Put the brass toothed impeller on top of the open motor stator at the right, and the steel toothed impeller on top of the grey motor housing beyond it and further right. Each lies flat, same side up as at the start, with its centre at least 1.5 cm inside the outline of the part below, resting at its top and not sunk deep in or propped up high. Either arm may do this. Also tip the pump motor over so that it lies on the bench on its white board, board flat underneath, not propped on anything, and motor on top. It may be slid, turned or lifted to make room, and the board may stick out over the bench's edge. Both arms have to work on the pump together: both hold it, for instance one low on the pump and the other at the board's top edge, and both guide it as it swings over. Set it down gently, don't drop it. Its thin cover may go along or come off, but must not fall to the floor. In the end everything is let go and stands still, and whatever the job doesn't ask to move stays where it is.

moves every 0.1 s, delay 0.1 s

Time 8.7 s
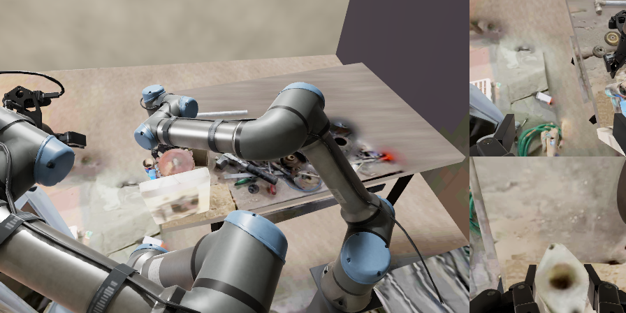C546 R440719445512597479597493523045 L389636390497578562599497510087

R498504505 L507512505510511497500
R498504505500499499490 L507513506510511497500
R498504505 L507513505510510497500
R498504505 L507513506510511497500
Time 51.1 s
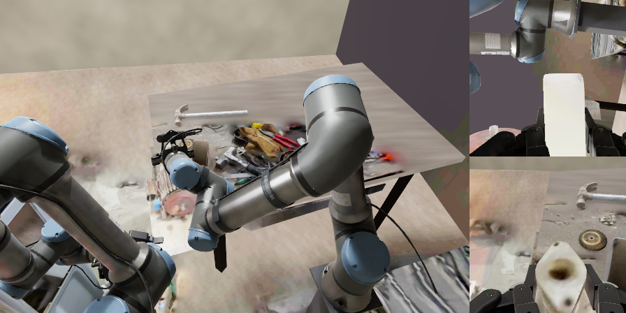C546 R440689439468552579594507534045 L441724369600498509503599488033

R502499496504501501490 L501505499503500500490
R502499496504501501490 L502505499
R502499496504500502490 L502505499502500500490
R501499496 L502505499502500500490
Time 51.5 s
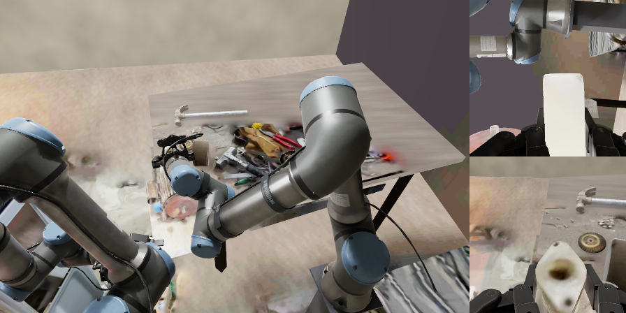C546 R441688437467549581594507534045 L441726368600499509502600492033

R501499497502500501490 L501504499
R501500498 L501503499502500500490
R502500498502501501490 L501502499
R502499498 L501502499502500500490
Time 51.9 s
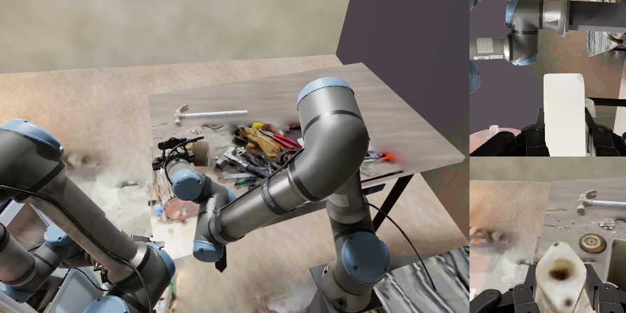C546 R441688436467547582594507534045 L441728368600499509501600495033

R502499498503500501490 L502502499
R502500498 L502501499
R502500499 L502501499501499499490
R501500499501501501490 L502501499
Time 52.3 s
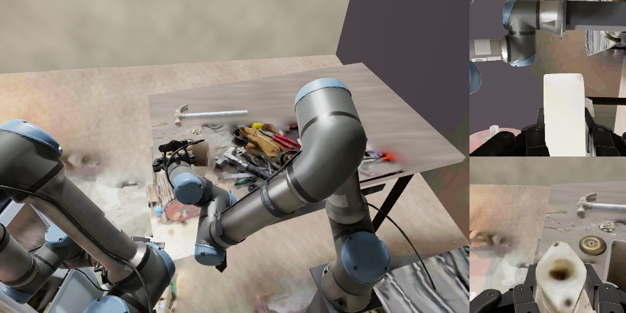C546 R441688435466544583594507535045 L441729368600500509501600496033

R501500499 L502501499501499500490
R502500499502501501490 L501501499
R502500499 L501500500501500500490
L501500500
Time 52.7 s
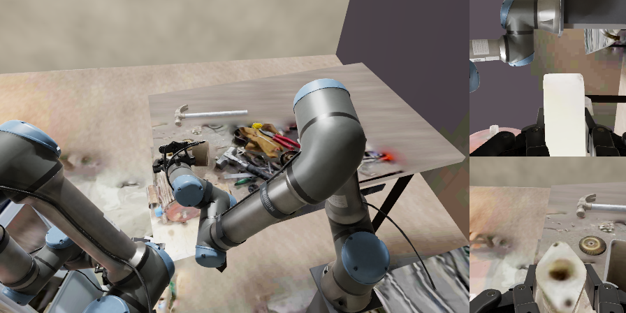C546 R441688434466543584594507534045 L441730368600500510500600498033

R501500499 L501501500
R502500499502500500490 L501501500501500499490
R502500498 L501502500
R502500499 L501501500
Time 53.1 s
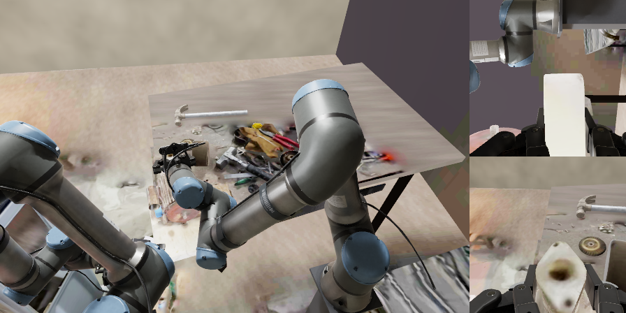C546 R442689434466542584594507534045 L441731367600500510500600499033

R501500499501500501490 L501501500501500500490
L501499500
hold
L501498500
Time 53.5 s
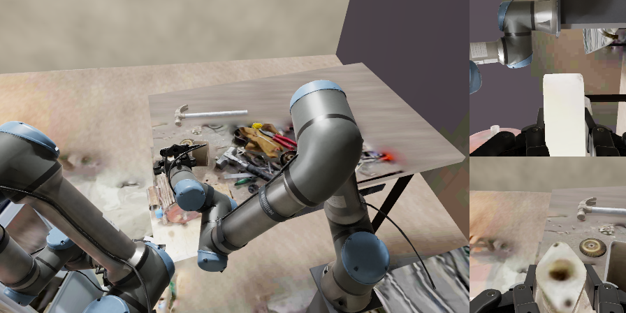C546 R442688433465541584593507535045 L441732367600500509500600501033

L502498500
L502498500
L502498500
L501498500
L501498500
L501498500
L501498500
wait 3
R501500500500500500540 L501499500499500500540
R500500500500500500540 L500499500499500500540
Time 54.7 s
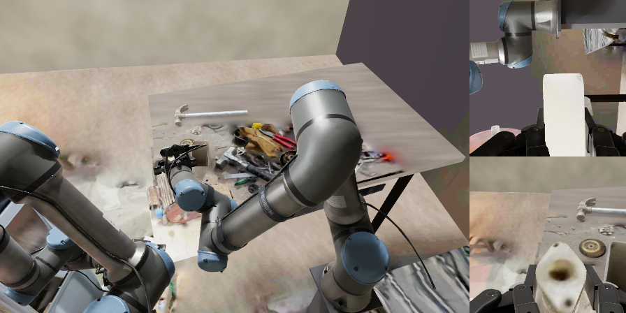C546 R442688433465541585594507535045 L441732367600500509500600501033

R500499500500500500540 L500499500499500500540
R500499500500500500535 L499500499500500500540
R500499500500500499524 L499501499501500500535
R500499500500500500512 L499502500501500501524
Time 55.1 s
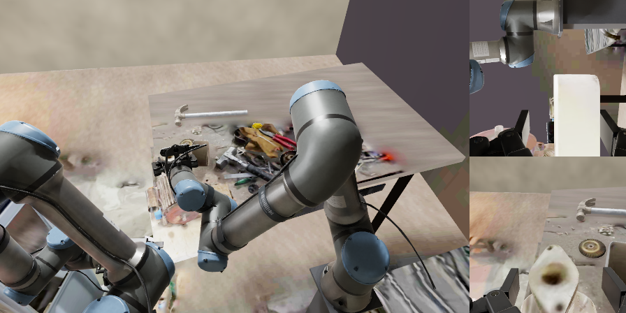C546 R442688433466541585594507535082 L441731367600500509500600500070

L499502500500500500512
hold
hold
hold
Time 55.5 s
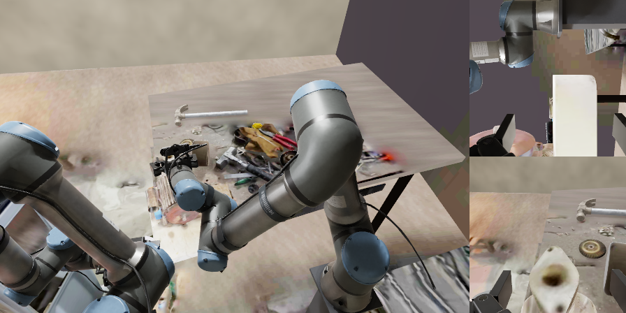C546 R442688433465540585594507535088 L441732367600500509500600500087

hold
L481502500
L446506498
L431508496
L453505496
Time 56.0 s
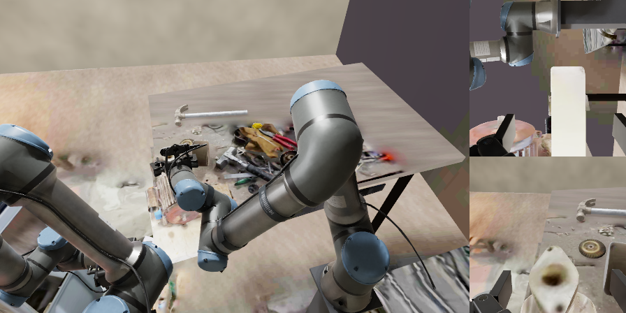C546 R442688433466540585594507535088 L430733367600500510500600500087

L486501498
hold
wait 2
R498497503499500499500
R492489512495500498500
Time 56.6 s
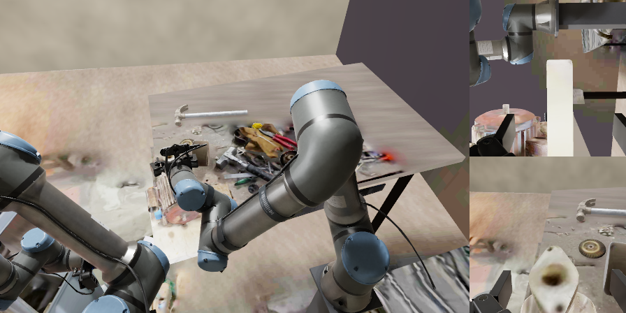C546 R442688434466541585594507535088 L423734366600500510500600500087

R488476524491499496500
R488465531488499496500
R494463530488499497500
R498471521491500498500
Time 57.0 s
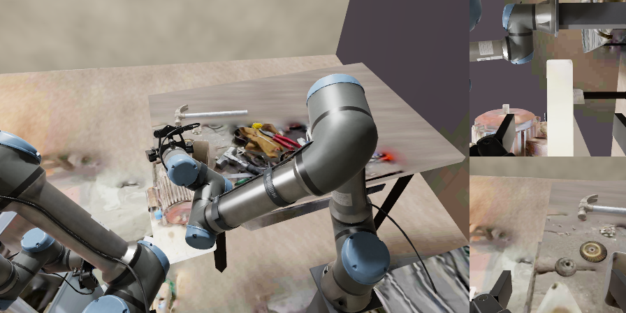C546 R438681442467551579594506535088 L423734366600500510500600500087

R500484510496500500500
R500494502
R500497500
hold
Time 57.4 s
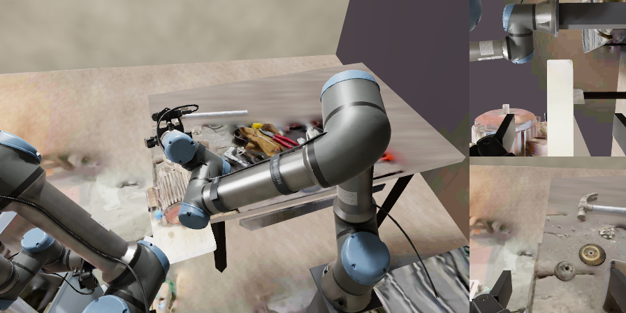C546 R438675446468556576594507534088 L423734366600500510500600500087

R500498500
R500498500
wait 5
R498502501499500499500
R492506505497500497500
R485513511494499495500
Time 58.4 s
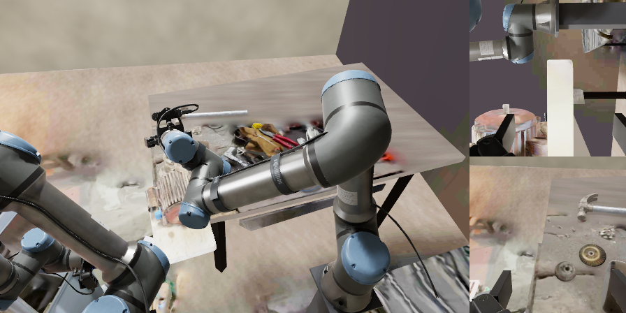C546 R438675446468556576594507534088 L423734366600500510500600500087

R478523518490499493500
R475530523487499491500
R474535528484500489500
R477539531482501488500
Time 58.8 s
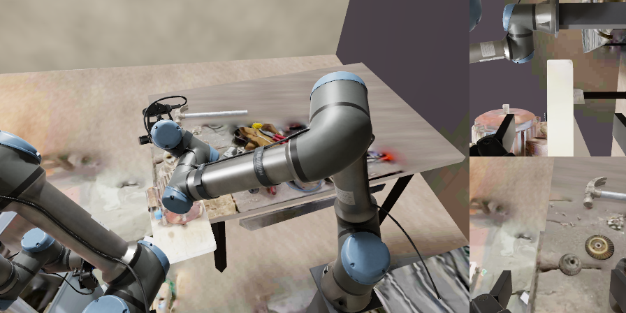C546 R430682452473568568594503535088 L423734366600500510500600500087

R481542533479502488500
R486544533477502489500
R493543533476503490500
R500541531476504491500
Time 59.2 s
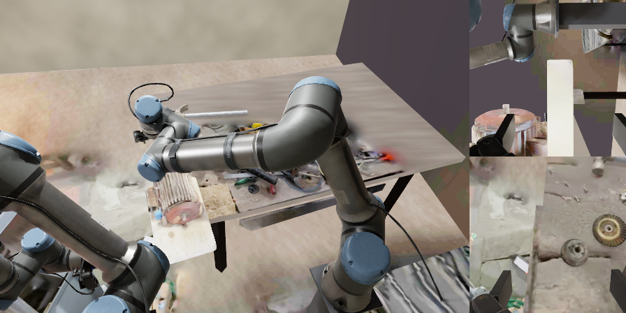C546 R424696464484586548594499533088 L423734366600500510500600500087

R506538528476506492500
R510534525476506493500
R512529521478506494500
R513523517480506496500
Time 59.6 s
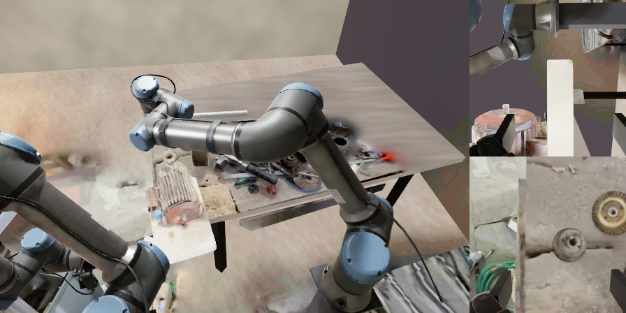C546 R426708473495598521596499527088 L423734366600500510500600500087

R513519513484506497500
R511514510487505498500
R507510505492503498500
R504506502496501499500
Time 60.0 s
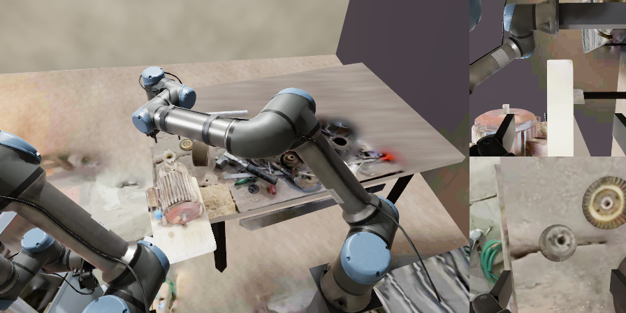C546 R430714478499600502598500521088 L423734366600500510500600500087

R502504500
R501503500
R500502500
R500502500
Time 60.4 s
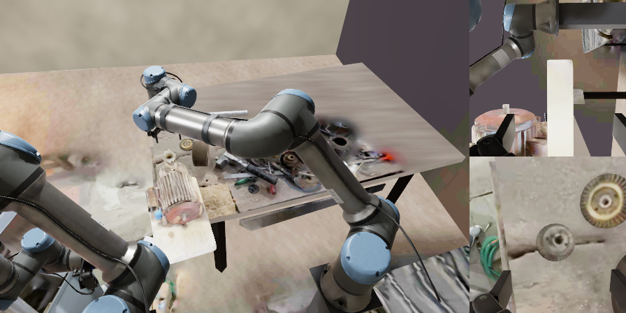C546 R430714478500600500598500520088 L423734366600500510500600500087

R500502500
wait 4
R499524502
R498568504
R499586504
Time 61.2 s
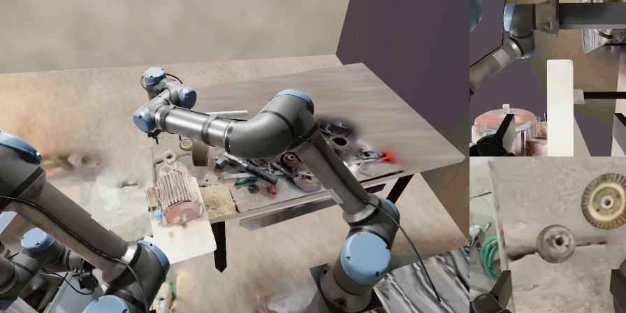C546 R430719479500600500598500520088 L423734366600500510500600500087

R500558502
R501518500
R500501500
hold
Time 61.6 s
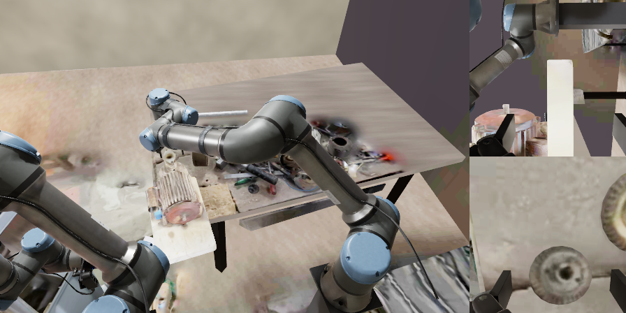C546 R430738479500600500598500520088 L423734366600500510500600500087

hold
hold
hold
R500499500500500500460
R500499500500500500460
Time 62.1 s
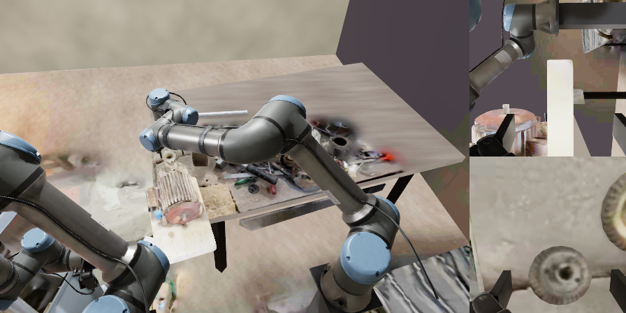C546 R430738479500600500598500520087 L423734366600500510500600500087

R500499500500500500460
R500499500500500500460
R500500500500500500460
R500500500500500500460
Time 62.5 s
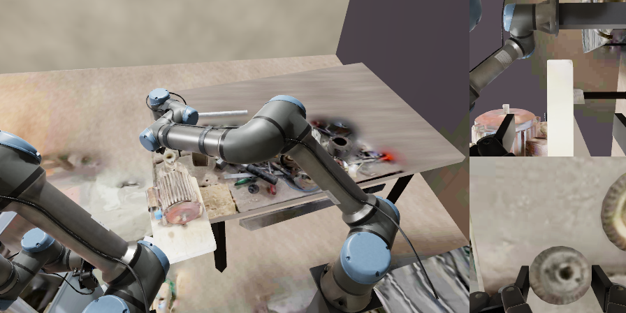C546 R430738479500600500598500520059 L423734366600500510500600500087

R500499500500500500460
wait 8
R498478501
R496430503
R498386501
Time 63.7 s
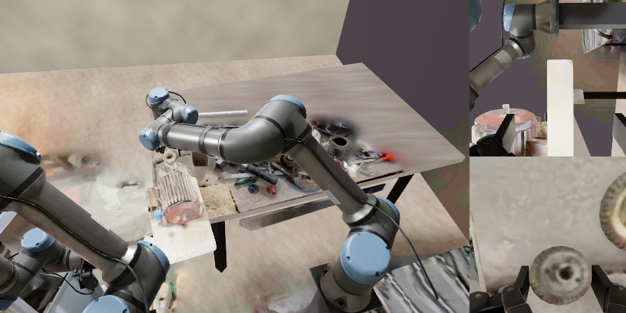C546 R430733479500600499598500520059 L423734366600500510500600500087

R502391499
R504441497
R502484499
hold
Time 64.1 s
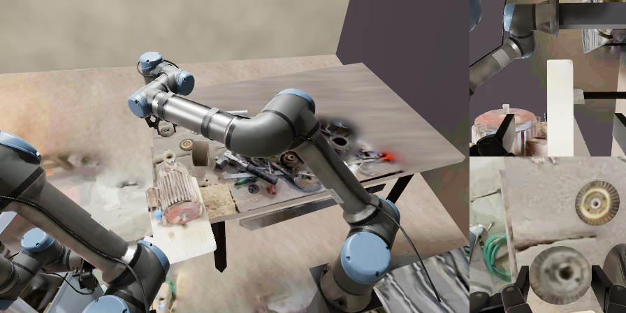C546 R430702479500600500598500520059 L423734366600500510500600500087

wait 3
R507500505500502500490
R528500519500505500490
R561499539500511500490
R597498555500516500490
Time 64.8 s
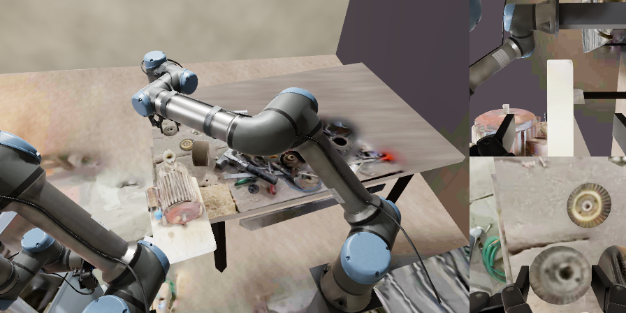C546 R436703483500600499599500516059 L423734366600500510500600500087

R629498561500521500490
R656500558500525500490
R607500535500517500490
R618501526500519500490
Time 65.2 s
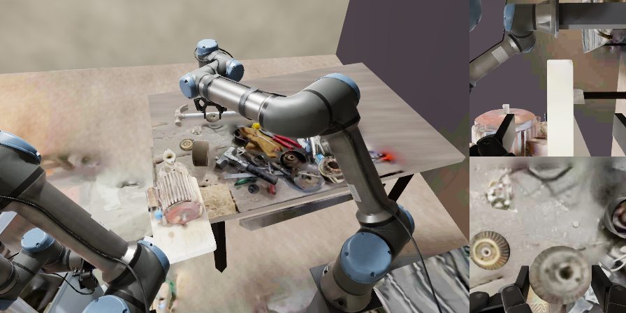C546 R481702504500600499600500491059 L423734366600500510500600500087

R638504516500521500490
R627504513500520500490
R625504499501519500490
R634507485501522500490
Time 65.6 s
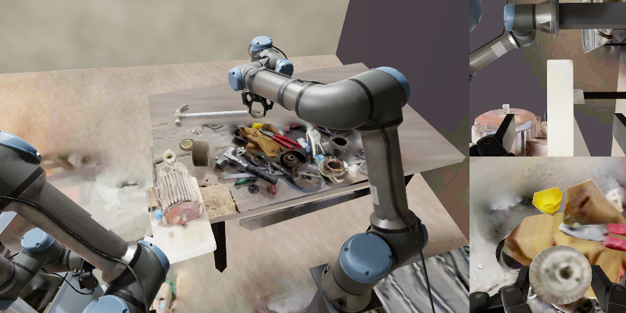C546 R524704509500600499595500468059 L423734366600500510500600500087

R622507484500519500490
R609506473500518500490
R608510462500518500490
R597509464500517500490
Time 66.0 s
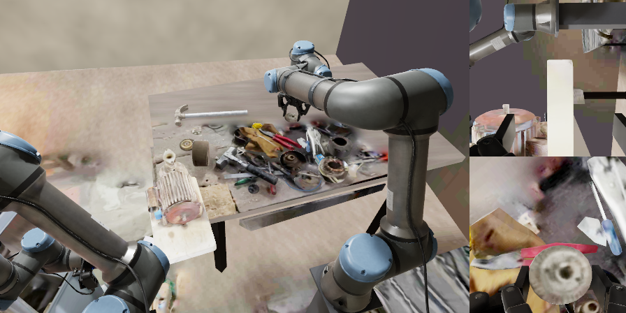C546 R566706502500600500585500447059 L423734366600500510500600500087

R578507463500515500490
R568508461500514500490
R579510452500516500490
R546506469500509500490
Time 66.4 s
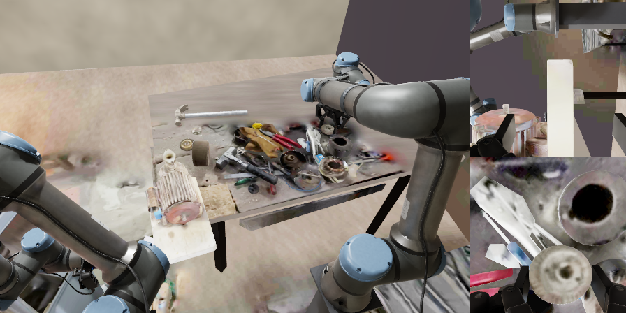C546 R598709487500600500572500431059 L423734366600500510500600500087

R520503486500504500490
R504501496
hold
hold
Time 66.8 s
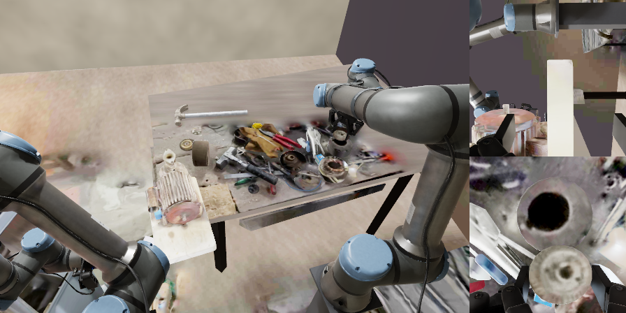C546 R607710482500600500568500427059 L423734366600500510500600500087

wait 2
R507516509
R522547525
R530562530
R521543519
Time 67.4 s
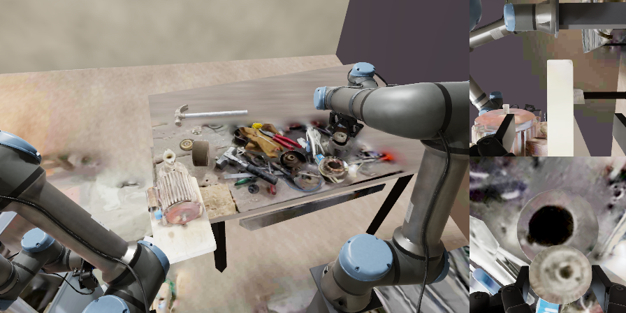C546 R611719486500600500568500427059 L423734366600500510500600500087

R507514505
hold
hold
hold
R500502500500500500529
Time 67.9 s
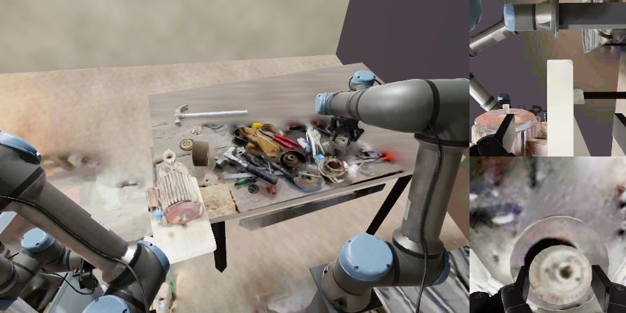C546 R614726489500600500568500427059 L423734366600500510500600500087

R500502500500500500529
R500497500500500500529
R500492499499500500522
R500486499500500500510
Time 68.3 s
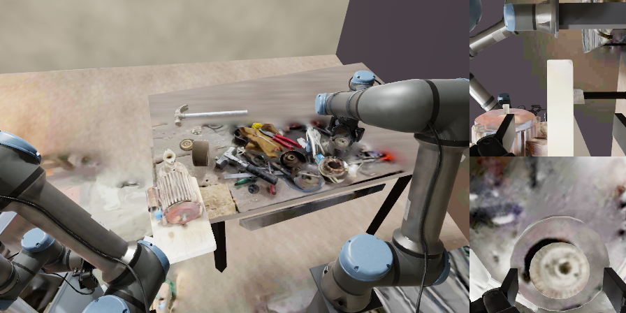C546 R614726489500600500568500427083 L423734366600500510500600500087

R500483501
R500483500
R500484500
R500488500
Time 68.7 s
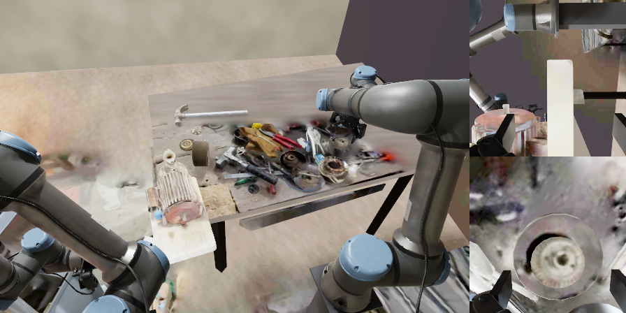C546 R614721489500600500568500427088 L423734366600500510500600500087

R500494501
hold
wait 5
R493498506500498500500
R474495519500492500500
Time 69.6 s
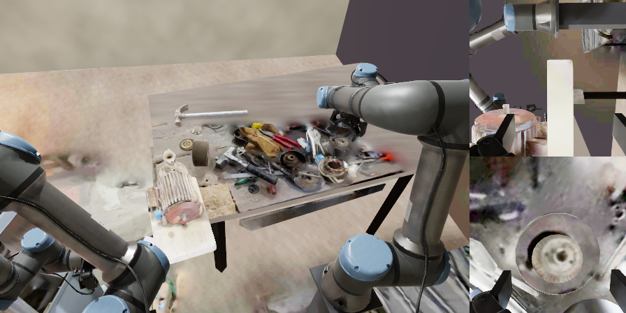C546 R614719490500600500568500427088 L423734366600500510500600500087

R444492538499483500500
R410491552499474500500
R378489560499467500500
R350487556500461500500
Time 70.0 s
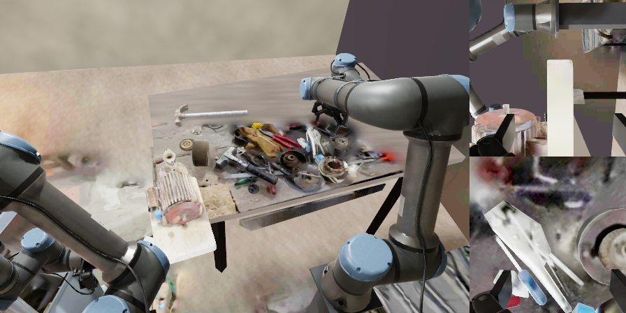C546 R592715504500600500583500444088 L423734366600500510500600500087

R396493534499473499500
R383493523499471499500
R361493514499467499500
R373493512500471500500
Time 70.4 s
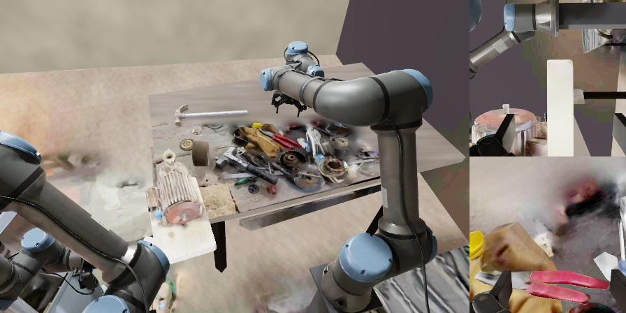C546 R547710517500600500598500480088 L423734366600500510500600500087

R373495496499471500500
R363495481499468500500
R375495483500471500500
R389499471500474499500
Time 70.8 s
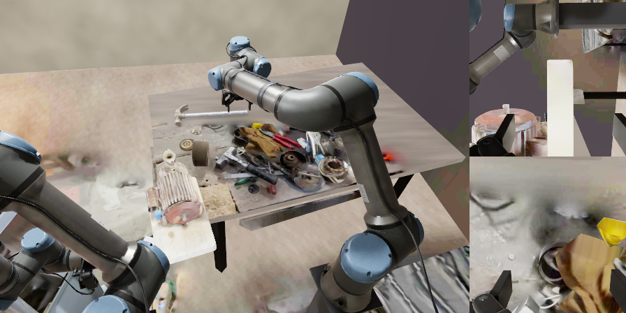C546 R496707516499600500598501521088 L423734366600500510500600500087

R391498462499475499500
R402498466499477499500
R424501466499481499500
R440502468500485499500
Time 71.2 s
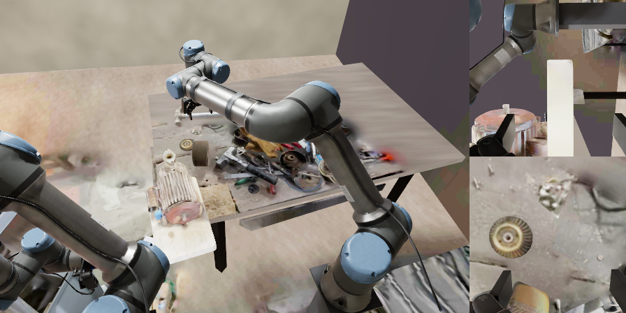C546 R461705505500600500588500547088 L423734366600500510500600500087

R438501467500485500500
R474504484499494500500
R494504496
R500504499
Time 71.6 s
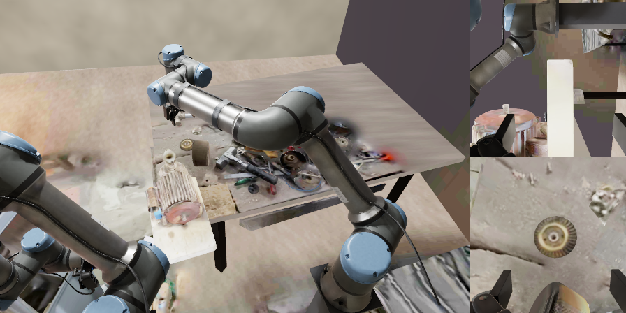C546 R445704497499600500581500559088 L423734366600500510500600500087

R501504500
R501504500
R501503500
R501502500
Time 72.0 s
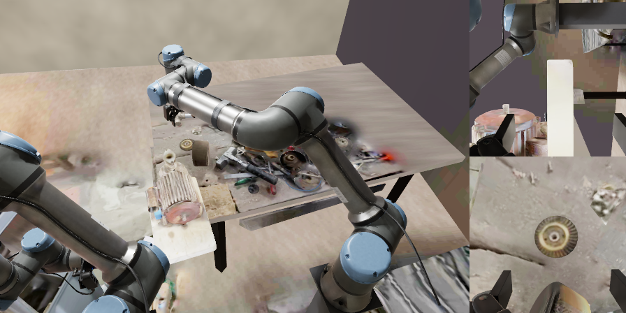C546 R445705497500600499581501559088 L423734366600500510500600500087

hold
hold
R499521501
R497566504
R498606504
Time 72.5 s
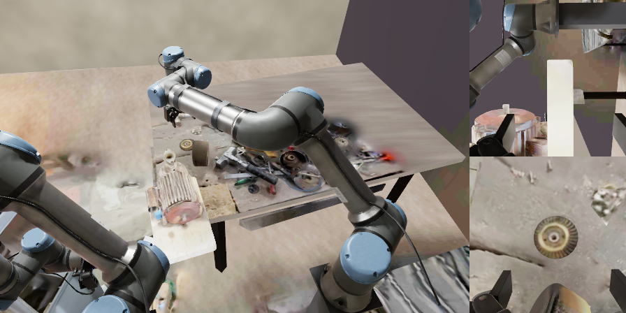C546 R445709497500600499581500559088 L423734366600500510500600500087

R501600501
R502554499
R501515500
hold
